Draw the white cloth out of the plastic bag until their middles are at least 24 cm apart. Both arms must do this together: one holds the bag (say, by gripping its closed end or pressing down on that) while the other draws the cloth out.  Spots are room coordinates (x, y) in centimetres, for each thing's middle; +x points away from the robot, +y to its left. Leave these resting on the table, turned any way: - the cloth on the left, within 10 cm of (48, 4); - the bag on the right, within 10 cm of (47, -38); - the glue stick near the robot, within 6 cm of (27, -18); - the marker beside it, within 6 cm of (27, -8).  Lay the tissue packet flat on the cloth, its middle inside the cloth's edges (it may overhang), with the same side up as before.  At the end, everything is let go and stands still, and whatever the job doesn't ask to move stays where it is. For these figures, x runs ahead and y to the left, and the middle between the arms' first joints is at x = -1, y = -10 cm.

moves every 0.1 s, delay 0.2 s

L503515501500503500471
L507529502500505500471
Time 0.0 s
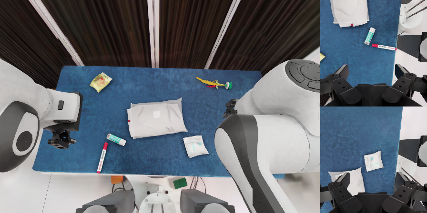C568 R556640284501600498502498400085e559555167 L433637286502600501503501400085e434554167

L510542503500508500474
L512552502499509501484
L513555502499510501493
L513554502500510501500
L512553503500511501500
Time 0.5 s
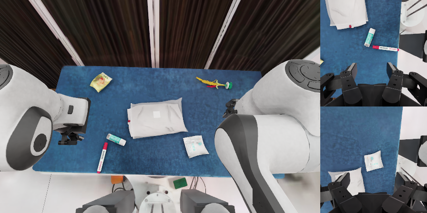C568 R556640284501600498502498400085e559555167 L435647287502600501497501400056e433552171

L512553503500511500500
L512552503500511500500
L512553502500510501500
L513553502500510501500
L513552502500510501500
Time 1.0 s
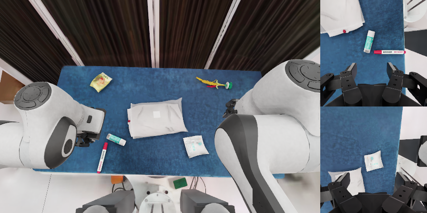C568 R556640284501600498502498400085e559555167 L439665288501600501485501401056e432549182

L513553502499511501500
L512554503499511500500
L511553503499510500500
L508539502499508500500
L508535501500507500500
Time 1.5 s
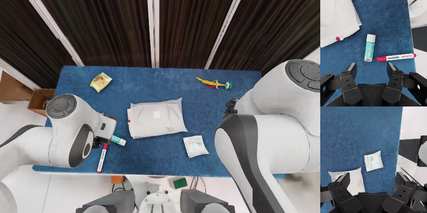C568 R556640284501600498502498400085e559555167 L443682289501600501474501404056e433546198

L508530502500506500500
L508528503501506500500
L508526502500505500500
L506520501500504500500
L505517502500504500500
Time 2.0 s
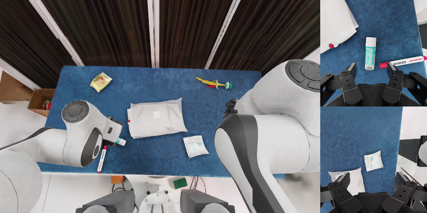C568 R556640284501600498502498400085e559555167 L445693290500600500467500406056e435547212

L505514503500504500500
L505513504500504500500
L506514504500504500500
L505513503501503500500
L505513503501503500500
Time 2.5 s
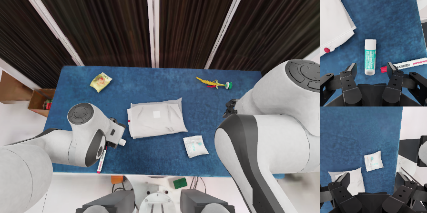C568 R556640284501600498502498400085e559555167 L446698290500600499464499407056e436548218

L505512502500503500500
L504510502
L504507502
L503505503
L503504502
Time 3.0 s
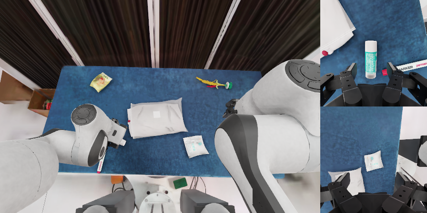C568 R556640284501600498502498400085e559555167 L447701290500600499463499407056e437548222

L503504502
L503504502
L503504502
L503504502
L503504502
L503504501
L502504501
L501503501
hold
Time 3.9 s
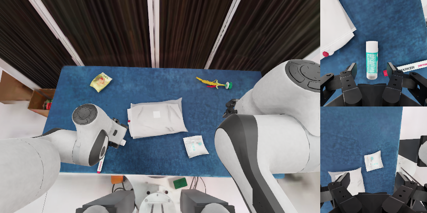C568 R556640284501600498502498400085e559555167 L447702290500600499462499408056e437549223

hold
hold
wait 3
L500509500
L499516500
L498521499
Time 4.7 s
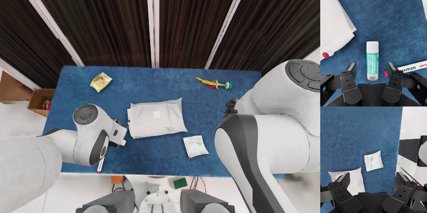C568 R556640284501600498502498400085e559555167 L447702291500600500461500408056e437549225

L498518499
L498517500
L498514501
L498512502
L497511502
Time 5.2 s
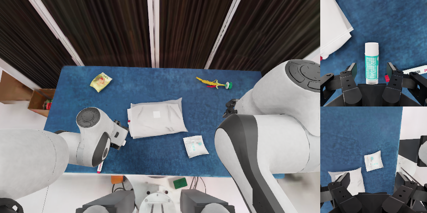C568 R556640284501600498502498400085e559555167 L447708290500600500461500408056e438551231

L497511502
L497511501
L496511501
L496508501
L496504501
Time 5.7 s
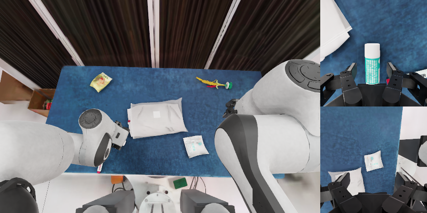C568 R556640284501600498502498400085e559555167 L447712290500600500461500408056e439553236

L496502502
L496500502
L496499502
L496499501
L496499501
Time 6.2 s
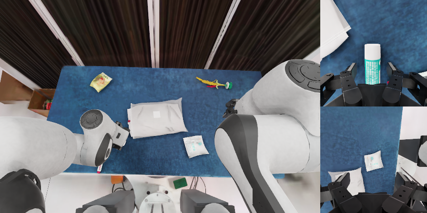C568 R556640284501600498502498400085e559555167 L448714290500600499461500408056e439555238

L496499500
L496499500
L496500500
L496499500
L496499500
L496499500
L496499500500500500460
L496499500500500500460
L496499500500500500460
L496499500500500500460
L496499500500500500466
L496500500500500500473
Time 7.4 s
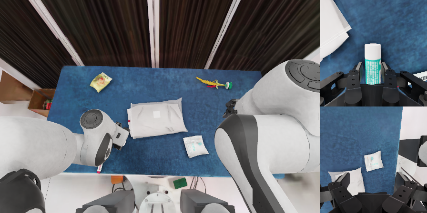C568 R556640284501600498502498400085e559555167 L448714291500600499461500408030e439555238

L497500500500500500473
L498500500500499500473
L498500500
L498500500
L498500500
L498500500
L499476500500504500490
L500452499500510500490
L517440494500516500490
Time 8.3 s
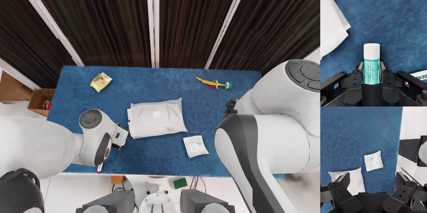C568 R556640284501600498502498400085e559555167 L447714291500600500460500408027e439554237

L534434488500519500490
L546450481501517501490
L550469474500515501490
L549486470499513501490
L535495473498508501490
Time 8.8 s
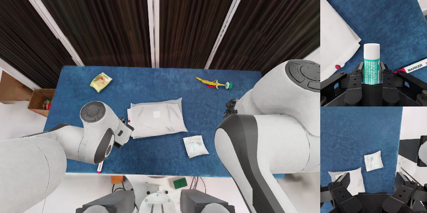C568 R556640284501600498502498400085e559555167 L456698292501600501444501417027e439549222

L534498476498506500490
L536498478498506500490
L543498478498507500490
L536498481498505500490
L539499482498505501490
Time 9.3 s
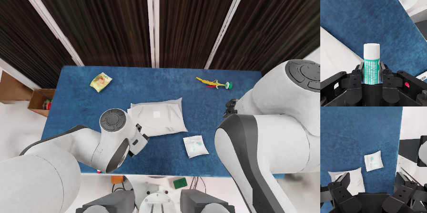C568 R556640284501600498502498400085e559555167 L470697286500600501432501426027e441548217

L541500483498505501490
L547500483498507501490
L538501486498505501490
L539501486498506501490
L540502485498506501490
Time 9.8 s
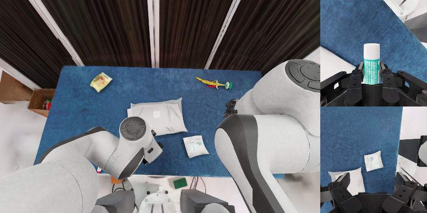C568 R556640284501600498502498400085e559555167 L485697280501600501425502434027e444548217

L544502484498508502490
L537502486498506502490
L537508486498506502490
L537513486498507502490
L538516486498507502490
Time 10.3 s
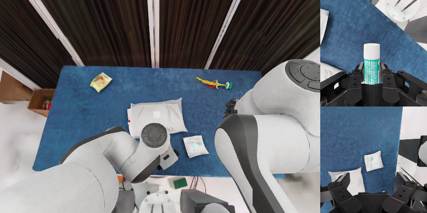C568 R556640284501600498502498400085e559555167 L499698276502600501419502442027e448549220

L531514489498505502490
L523519492
L515521495
L510523497
L508522498
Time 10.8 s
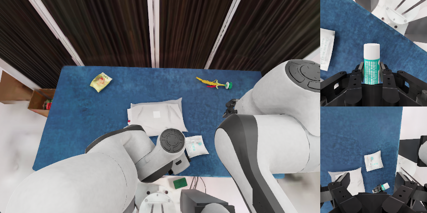C568 R556640284501600498502498400085e559555167 L509703272500600500414500449027e453552226

L506516499
L505513500
L505510500
L504509500
L504509500
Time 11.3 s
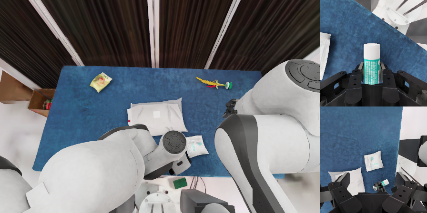C568 R556640284501600498502498400085e559555167 L511709272500600499414499449027e457556233

L504508499
L504507500
L504507500
L503505500
L503503500
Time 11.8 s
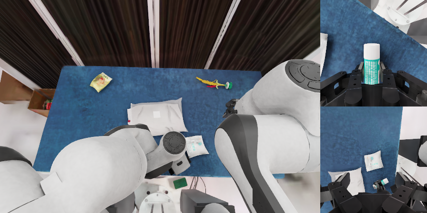C568 R556640284501600498502498400085e559555167 L511712272500600499414499449027e458557236

L503501499
L503500500
L503499500
L503499500
L503500499
L503500499
L503500499
L503500499
L502500500
L502500500
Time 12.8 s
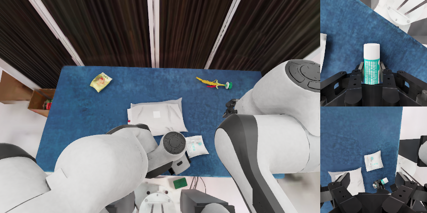C568 R556640284501600498502498400085e559555167 L511713272500600499414499449027e459558236

hold
hold
L501500500501500500517
L501500500501500500517
L501500499500500500517
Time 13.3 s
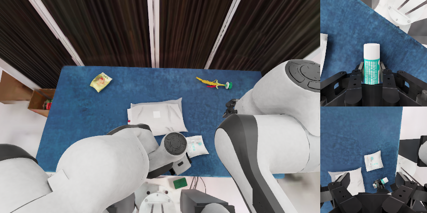C568 R556640284501600498502498400085e559555167 L511713272500600499414499448027e460558236

L500500499500500500511
hold
hold
hold
hold
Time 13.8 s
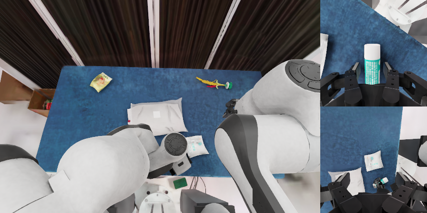C568 R556640284501600498502498400085e559555167 L512713272500600500414500448044e460558236

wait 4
L500488499500491501500
L500477499499483502500
L499466499499477502500
L498457498499475503500
L493455497499474504500
L489457496498473505500
L482464495498472505500
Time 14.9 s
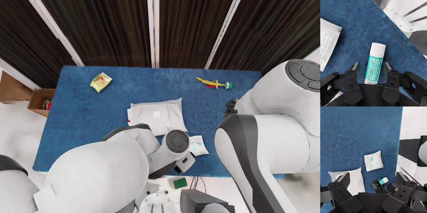C568 R556640284501600498502498400085e559555167 L513707273500600499428499430044e458555232

L478470493498472504500
L471479492498472504500
L464485491497472504500
L457491492497472504500
L453494493497472504500
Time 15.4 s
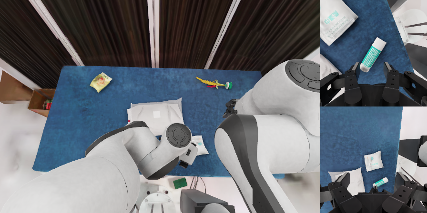C568 R556640284501600498502498400085e559555167 L509698273497600498457496410044e452551223

L452496493498472504500
L453496492498472504500
L454496491498472504500
L455496491498472503500
L456496491498472503500
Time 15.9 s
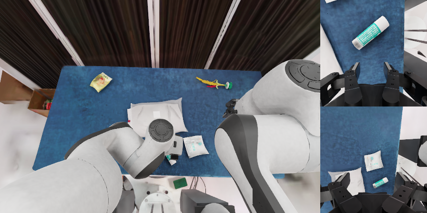C568 R556640284501600498502498400085e559555167 L495699274494600494491493401044e448549220

L456496492498472503500
L456496492498472503500
L457496492498472503500
L457496491498471503500
L458496491498471503500
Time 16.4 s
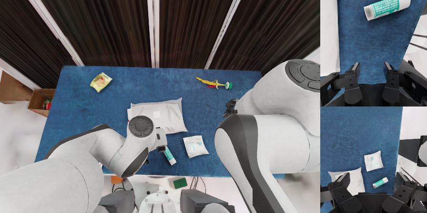C568 R556640284501600498502498400085e559555167 L480700274493599490526492404044e445548218

L458496491497472503500
L459496491497472502500
L459496491497472502500
L459497491498472502500
L460497490498472503500
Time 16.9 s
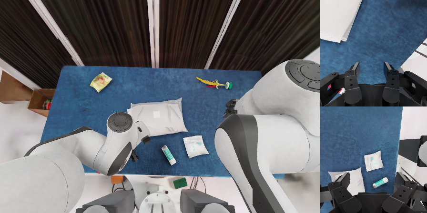C568 R556640284501600498502498400085e559555167 L465701274494599487559493419044e441548218

L461497490498472503500
L461497491498472503500
L461497491498472502500
L462497492498473502500
L465497492498476502500
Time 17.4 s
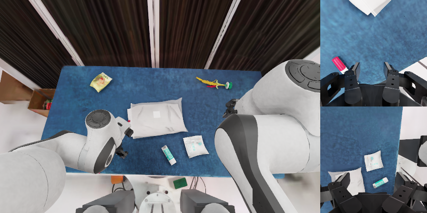C568 R556640284501600498502498400085e559555167 L451703274496598483584494445044e438548218

L472497492498480502500
L478497491498484502500
L482497491498487501500
L485497491498489501500
L486497491498491501500
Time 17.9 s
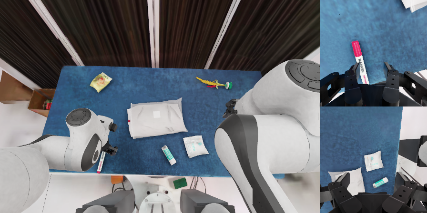C568 R556640284501600498502498400085e559555167 L440703274499598482596496471044e435548219

L490497492498494501500
L491497492498495501500
L490497492498494501500
L490498492498494501500
L490498492498495500500
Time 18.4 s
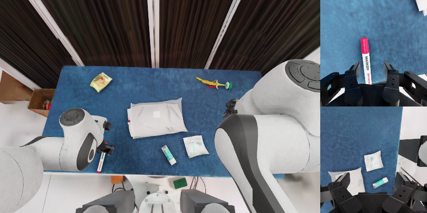C568 R556640284501600498502498400085e559555167 L436703274500598481598497481044e434548219

L492498492498496500500
L494498492498497500500
L496498492
L497498492
L498498492
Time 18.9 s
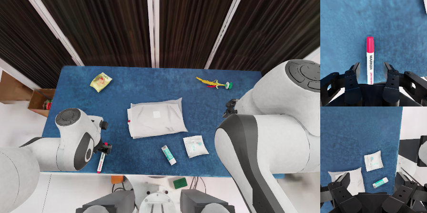C568 R556640284501600498502498400085e559555167 L434703274500598481599497486044e434548219

L498498492
L498498492
L499497494
L500497497
L501496498
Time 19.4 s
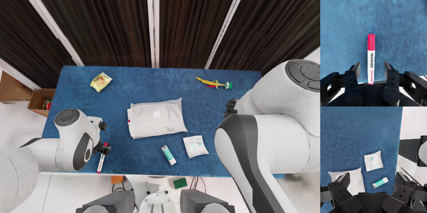C568 R556640284501600498502498400085e559555167 L433704273500598480599497488044e433548219

L501496499
L501496499
L501496499
L501496499
L501496499
L501496499
L501497499
L501498499
hold
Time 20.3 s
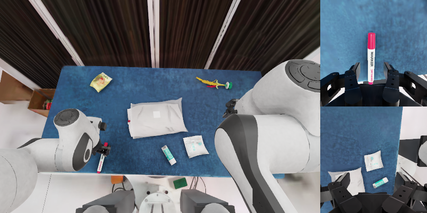C568 R556640284501600498502498400085e559555167 L433703272500598480599497488044e433548218

hold
hold
hold
hold
hold
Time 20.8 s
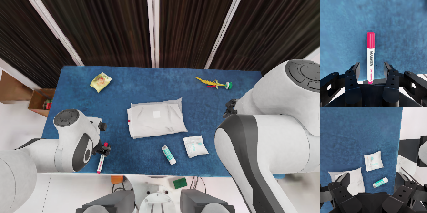C568 R556640284501600498502498400085e559555167 L433703272500598480599497487044e433547217

L499509500
L499516499
L499522499
L499521501
L499522503500501500500
L499522504
L499521505
L499520506
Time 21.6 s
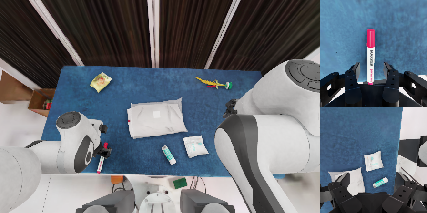C568 R556640284501600498502498400085e559555167 L433706270500598479599497487044e434548221

L499520507
L499519507
L499519508
L499516508
L500513509
